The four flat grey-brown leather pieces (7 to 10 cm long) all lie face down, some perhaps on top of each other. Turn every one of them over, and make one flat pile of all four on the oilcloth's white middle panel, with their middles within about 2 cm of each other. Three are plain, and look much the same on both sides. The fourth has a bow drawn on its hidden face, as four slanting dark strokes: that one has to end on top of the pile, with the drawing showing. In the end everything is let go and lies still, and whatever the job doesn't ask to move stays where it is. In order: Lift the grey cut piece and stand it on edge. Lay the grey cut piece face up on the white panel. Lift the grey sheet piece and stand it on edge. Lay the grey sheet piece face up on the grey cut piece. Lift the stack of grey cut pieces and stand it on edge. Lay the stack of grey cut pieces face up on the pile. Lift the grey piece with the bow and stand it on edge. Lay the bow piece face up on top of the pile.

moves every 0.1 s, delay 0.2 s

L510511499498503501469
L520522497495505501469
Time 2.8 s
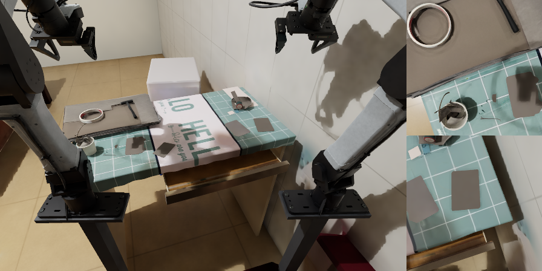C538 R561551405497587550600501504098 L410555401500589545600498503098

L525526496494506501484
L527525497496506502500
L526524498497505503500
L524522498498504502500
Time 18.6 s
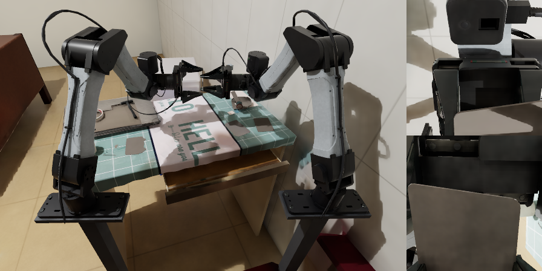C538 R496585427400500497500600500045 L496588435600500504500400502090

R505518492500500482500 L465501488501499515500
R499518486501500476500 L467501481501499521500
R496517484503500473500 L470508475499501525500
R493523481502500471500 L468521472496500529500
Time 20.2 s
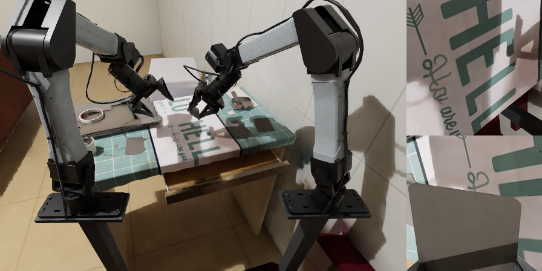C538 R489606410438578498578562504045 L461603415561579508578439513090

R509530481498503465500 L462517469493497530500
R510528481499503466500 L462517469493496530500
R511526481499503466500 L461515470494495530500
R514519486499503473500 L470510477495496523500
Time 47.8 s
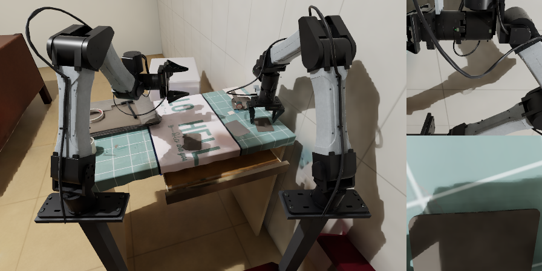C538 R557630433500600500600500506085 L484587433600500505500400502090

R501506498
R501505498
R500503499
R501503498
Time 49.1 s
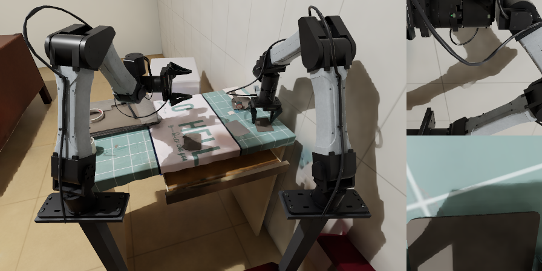C538 R557630433499600500600501506068 L487587428600500503500400500090

R479474499499501516492 L499501500
R468468502500501523492 L499500500
R461463504501501528495
R457459505502501531495
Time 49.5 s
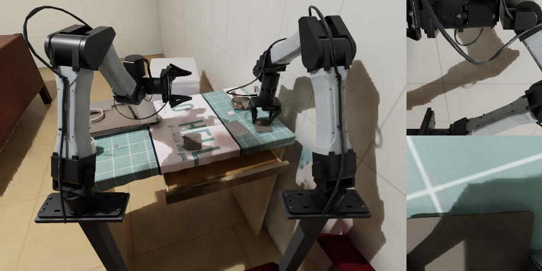C538 R555629431495600497600506506063 L487588427600500504500400501090

R454455504502500532506
R454452505503500533500
R453449506504501534500
R453448506504501534500
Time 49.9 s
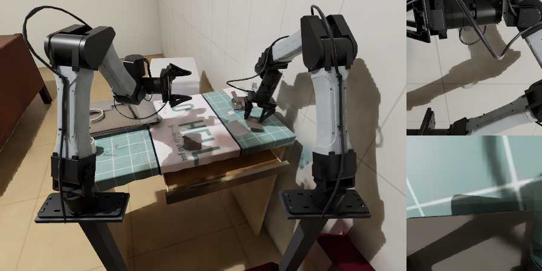C538 R546625431470595494595530503063 L487588427600500504500400501090

R453447507504501535500
R453448507504501535500
R453447506504501535500
R453447505504501535500
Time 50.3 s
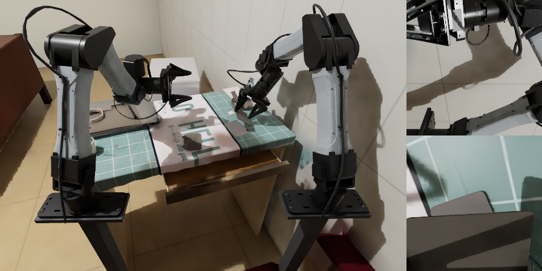C538 R534618431446584493584555501063 L487588427600500504500400501090

R453447503504501535500
R453446503504500536500
R452444503505499536500
R451442503505499536500
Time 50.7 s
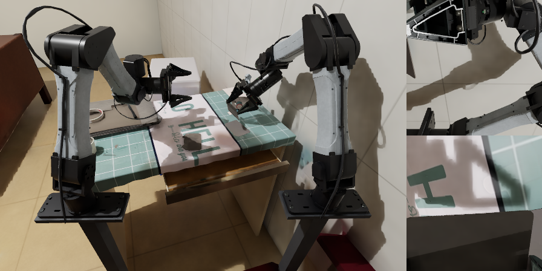C538 R524612432425566495566575497063 L487588427600500504500400501090

R452440503506499537500
R454438503506498537500
R456436505508498536500
R467439506509497529500
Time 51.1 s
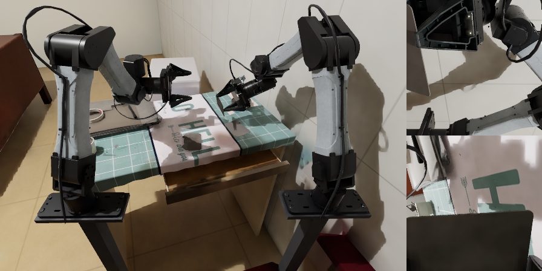C538 R513607432409542497542590492063 L487588427600500504500400502090

R471440505510496526500 L509500500
R474443503510496524500 L516500500
R479454499509496519500 L517500501
R483465496508495515500 L519500501
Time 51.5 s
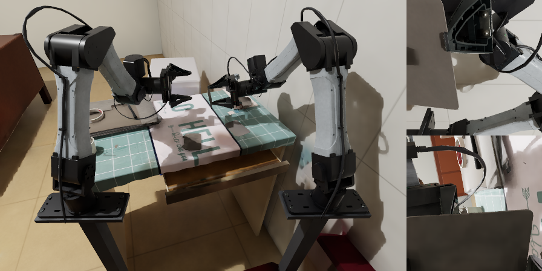C538 R504599434402520501519598491063 L487588427600500504500400502090

R487472496507495511500 L518500503
R489475495507495510500 L517500505
R491479494506496507500 L514500506
R492481493506496506500 L513502506
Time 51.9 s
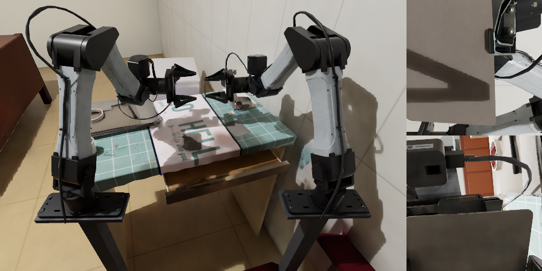C538 R500592435400507501507600493063 L491587426600500504500400501090

R493483493505496505500 L512504505
R493485493505496504500 L514505505
R493488493505496504500 L513506504
R493489493505496503500 L513506505
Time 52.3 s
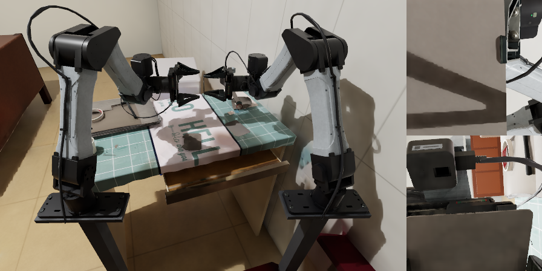C538 R499590435400503501503600494063 L494586427600500504500400500090

R494490493505496503500 L509508505
R495490493505496502500 L508508505
R495490493505496502500 L506509505497500501500
R495491494505497502500 L506510504497500501500
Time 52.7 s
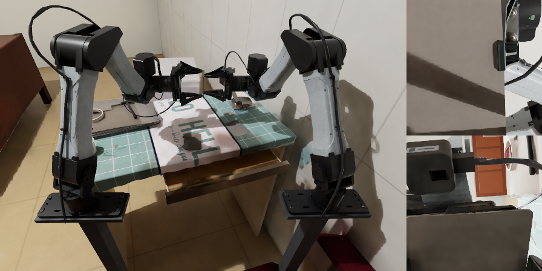C538 R498590435400502501502600494063 L496585427600499504499400499090

R497492496504498501500 L506509504497500501500
R499494498503499501500 L506509504
R500496500 L505509503
R500496501 L503507502
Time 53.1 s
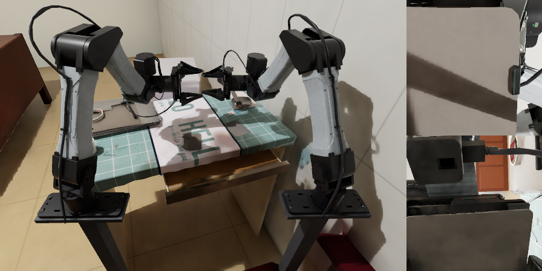C538 R497588433400501498501600497063 L496585427600499505499400499090

R500497501 L501504501
R500497501
R500497501
R500497501
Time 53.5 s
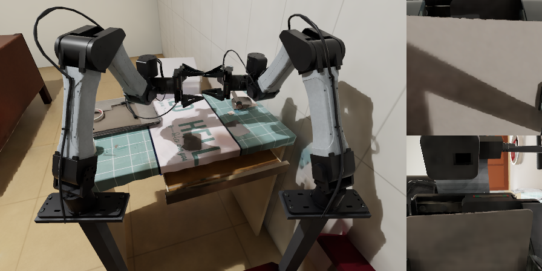C538 R497588433400500498500600498063 L497588428600500505500400502090

R500497501
R500497501
R500497501
R500497501
R500497501
R500497501
R500497501
R500498501
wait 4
L501500500500500500495
L501499500500500500495
L501499500500500500492
L501499500500500500492
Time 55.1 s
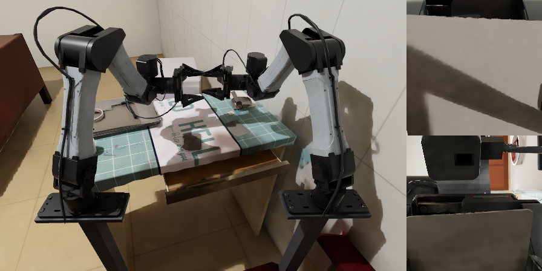C538 R497588433400500498500600498063 L497588428600500505500400502087

L500500500500500500492
L500500500500500500492
L500500501500500500492
L500500501500500500492
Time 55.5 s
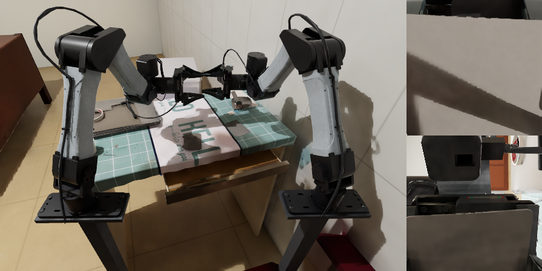C538 R497587433400500498500600499063 L498587428600500504500400502075

L500500500500500500492
L500501500500500500492
L500501500500500500492
L500500500500500500492
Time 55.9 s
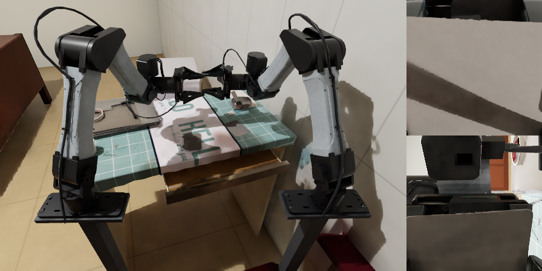C538 R497587433400500498500600499063 L498587428600500504500400501064

L500500500500500500495
R501501500499500500525 L500500500500500500495
R501501500499500500525 L500500500500500500506
R500501500500500500515
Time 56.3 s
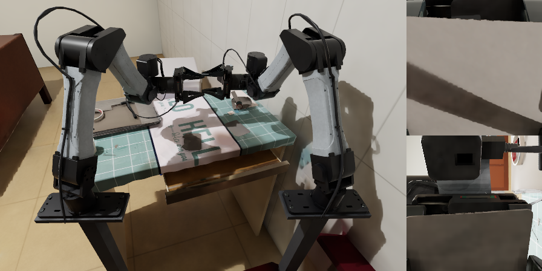C538 R497587433400500498500600499072 L498587428600500504500400501063

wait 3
R511501500 L493501499
R522501500 L486502498
R525505497501498493500 L485508493500500509500
R526509495503497487500 L486514487499500517500
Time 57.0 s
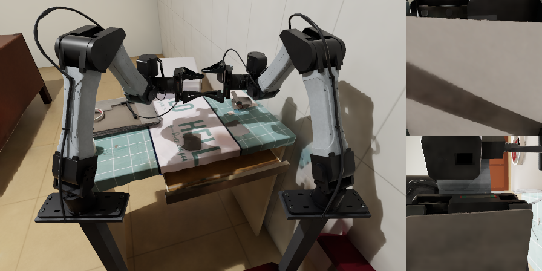C538 R497587433400500497500600499087 L498587428600500504500400501063

R521513490504494481500 L489516481499501523500
R516519487504492477500 L492515478500501526500
R516530483502492474500 L492520478500501528500
R520538479500492470500 L492527474498501530500
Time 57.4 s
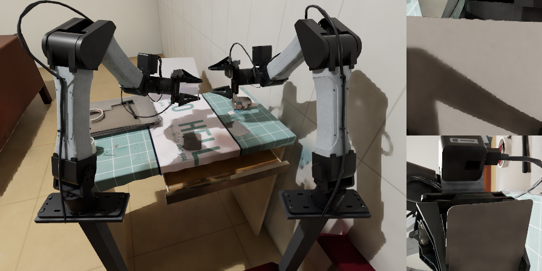C538 R504585435401510498510599506087 L495591426599514505514401502063

R524539477500492467500 L491528471497501531500
R526540476500492466500 L490524472498501531500
R527544474499492466500 L489519474499501530500
R526549474496492467500 L488516476500501530500
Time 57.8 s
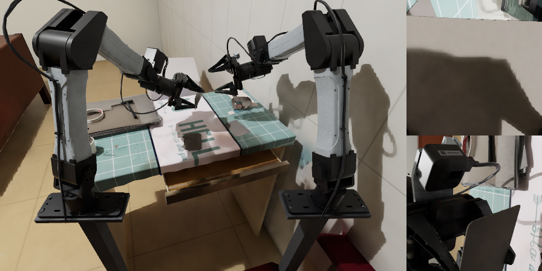C538 R507587435407535495534592518087 L494600420589545504545411504063

R525548477496493468500 L488515477500500530500
R523542481497493469500 L487514478500500530500
R522538482498493470500 L486513479500500530500
R519536482498493470500 L485512480500499530500
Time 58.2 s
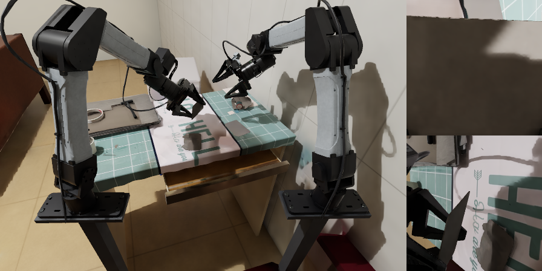C538 R514594431419558494556580524087 L493606415575566502566425504063

R519535482499493470500 L485513480500499530500
R520534483499493470500 L484514479500499530500
R521532485500494471500 L483516480499498530500
R522529486500494471500 L482518481498497531500
